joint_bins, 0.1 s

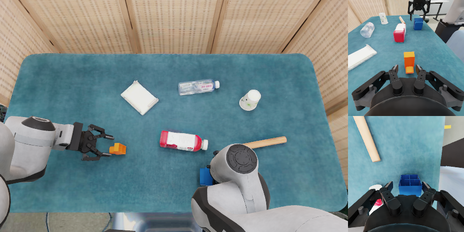R joints 3 1 14 -164 0 164 62, 339 -148 62, -1 0 -100, -100 1 1, 85. L joints 15 25 8 -135 -59 117 117, 420 263 44, 2 -78 -63, -100 -1 -2, 55. Camera 253 2 870, 35 2 -94, 7 -100 1

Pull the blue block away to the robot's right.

129 124 127 128 129 124 127 254 129 125 128 127 130 127 126 165
